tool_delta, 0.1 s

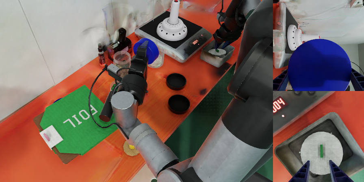R 404 699 856, -9 95 31, 97 2 22, 34. L 34 550 642, 20 0 98, 0 -100 0, 96. Camera 772, 0 77 64, 100 0 0

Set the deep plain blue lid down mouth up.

R507466466512491504542 L500500500500500500483
